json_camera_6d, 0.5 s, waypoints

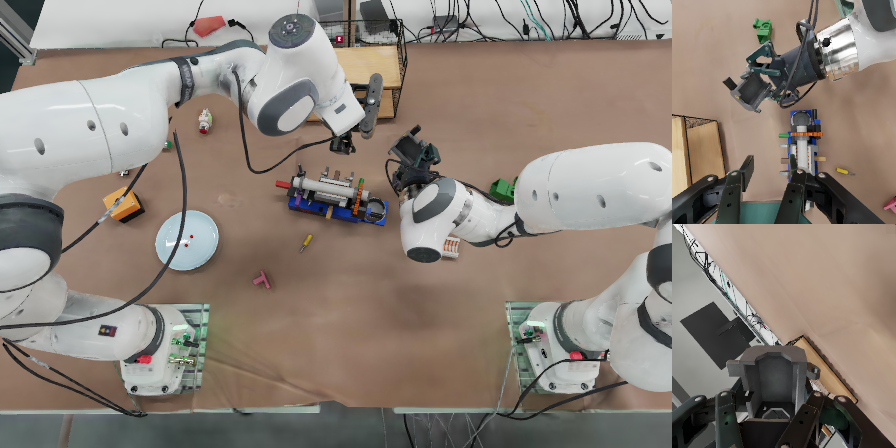R 205 -194 987, 7 -73 68, -62 51 60, 67. L 37 -195 851, 30 23 93, -19 96 -18, 43. Camera 1055, -2 -33 -94
{"right": {"position": [0.205, -0.194, 0.987], "rotation": [0.783, 0.465, 0.413, -0.618, 0.506, 0.601], "gripper": 0.067}, "left": {"position": [0.037, -0.195, 0.851], "rotation": [0.935, 0.127, -0.331, -0.194, 0.964, -0.179], "gripper": 0.043}}

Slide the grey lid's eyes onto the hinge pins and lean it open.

{"right": {"position": [0.158, -0.179, 0.965], "rotation": [0.984, 0.093, 0.152, -0.178, 0.470, 0.865], "gripper": 0.027}, "left": {"position": [0.037, -0.195, 0.851], "rotation": [0.935, 0.127, -0.332, -0.195, 0.964, -0.179], "gripper": 0.043}}
